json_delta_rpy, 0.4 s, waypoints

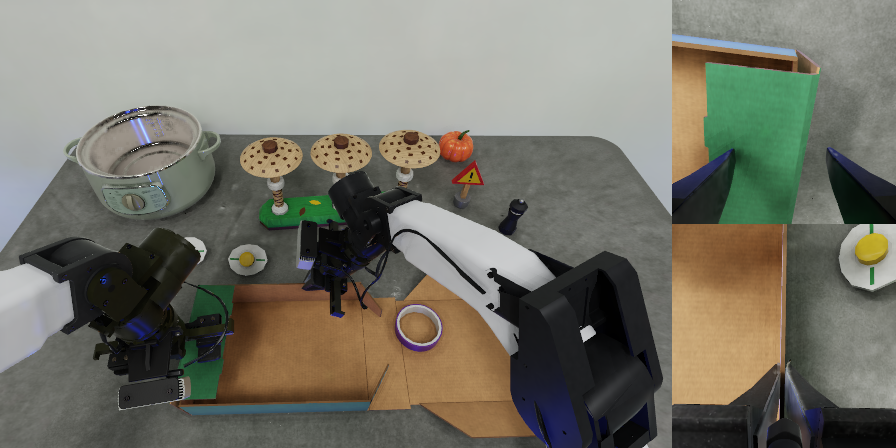R 408 12 54, 1 58 -81, 100 2 3, 2. L 279 176 74, 7 -3 -100, -15 99 -4, 57. Camera 73 -34 605, 65 0 -76, 0 -100 0

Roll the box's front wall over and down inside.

{"right": {"position": {"x": -8.4, "y": -1.0, "z": -5.9}, "rotation": {"roll": -1.1, "pitch": 2.1, "yaw": 0.5}, "grip": 0.00}, "left": {"position": {"x": -16.0, "y": 16.5, "z": -8.7}, "rotation": {"roll": 4.3, "pitch": 3.8, "yaw": 0.7}, "grip": 0.63}}
